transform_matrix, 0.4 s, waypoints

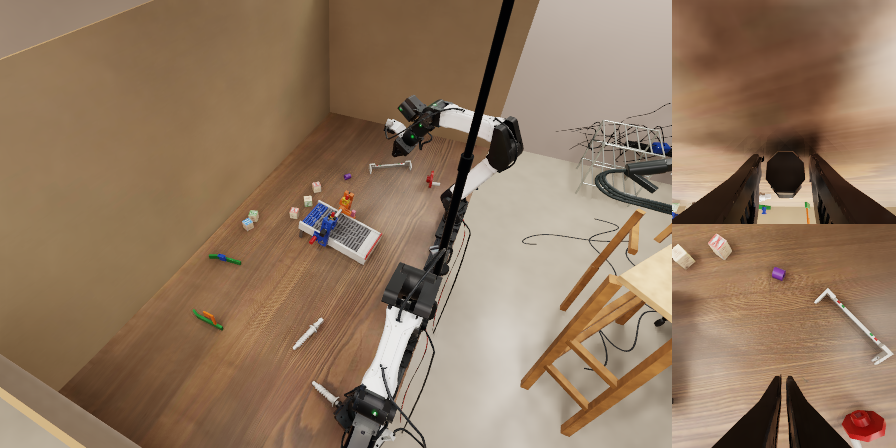R 265 -320 202, 49 -7 -87, -16 -99 0, 5. L 68 513 15, 43 -13 -90, 27 96 -1, 33. Camera -65 832 1046, 31 -62 -72, -90 -44 0
right matrix: 0.855 -0.155 0.494 0.265 -0.137 -0.988 -0.073 -0.320 0.500 -0.005 -0.866 0.202; gripper: 0.005
left matrix: -0.865 0.266 0.426 0.068 0.235 0.964 -0.126 0.513 -0.444 -0.009 -0.896 0.015; gripper: 0.033

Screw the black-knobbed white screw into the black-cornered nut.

right matrix: 0.858 -0.146 0.492 0.265 -0.126 -0.989 -0.074 -0.320 0.497 0.001 -0.868 0.202
left matrix: -0.870 0.259 0.419 0.067 0.235 0.966 -0.109 0.515 -0.433 0.003 -0.902 0.021; gripper: 0.027
